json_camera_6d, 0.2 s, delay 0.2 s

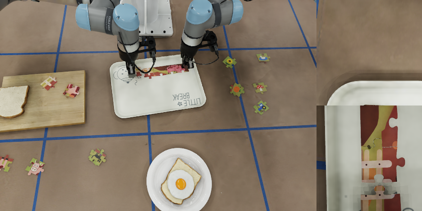R -117 -146 935, -6 41 91, 18 90 -40, 44. L 116 -177 978, -5 41 91, 19 90 -39, 0. Camera 828, 5 -41 -91
{"right": {"position": [-0.117, -0.146, 0.935], "rotation": [0.982, -0.138, 0.126, 0.177, 0.901, -0.396], "gripper": 0.044}, "left": {"position": [0.116, -0.177, 0.978], "rotation": [0.980, -0.153, 0.125, 0.190, 0.899, -0.394], "gripper": 0.000}}

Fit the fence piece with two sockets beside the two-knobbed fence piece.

{"right": {"position": [-0.108, -0.144, 0.944], "rotation": [0.983, -0.135, 0.123, 0.173, 0.901, -0.397], "gripper": 0.034}, "left": {"position": [0.116, -0.177, 0.978], "rotation": [0.980, -0.153, 0.125, 0.190, 0.899, -0.394], "gripper": 0.000}}
